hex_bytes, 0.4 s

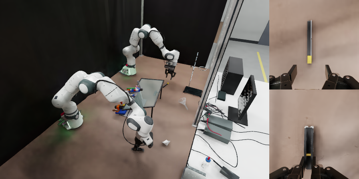R 5 1097 697, -26 97 3, -9 1 -100, 16. L 435 1043 1655, -17 97 -17, -75 -2 66, 62. Camera 1122, 0 60 80, 100 0 0

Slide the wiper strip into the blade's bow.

800800800800800800FFF7FF7FF8028008008004B7
